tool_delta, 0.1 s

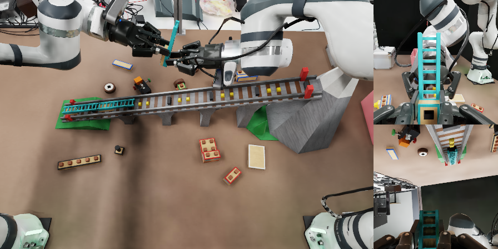R -35 546 510, -95 28 17, -21 -9 -97, 31. L -50 507 516, 95 23 -22, -20 -8 -98, 31. Camera 847, 2 89 45, 100 -3 0

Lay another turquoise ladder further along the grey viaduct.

R500500500500500500469 L500500500500500500469
